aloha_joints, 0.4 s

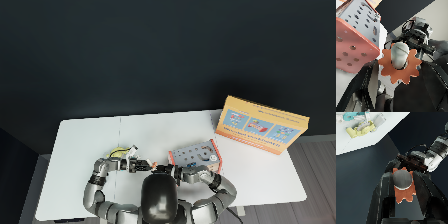R joints -37 -45 21 -43 -68 -42 25, 203 43 223, 29 91 -31, -73 41 54, 26. L joints -41 68 -11 -6 -98 71 -46, 218 64 236, -7 -99 -11, -60 -5 80, 53. Camera -96 -23 1140, 56 -1 -83, -5 -100 -2
[-0.712, 1.186, -0.195, -0.104, -1.708, 1.242, -0.803, 0.66, -0.643, -0.788, 0.370, -0.758, -1.185, -0.733, 0.444, 0.33]

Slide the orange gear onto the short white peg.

[-0.692, 1.186, -0.190, -0.114, -1.704, 1.243, -0.801, 0.16, -0.643, -0.788, 0.370, -0.758, -1.185, -0.733, 0.444, 0.00]
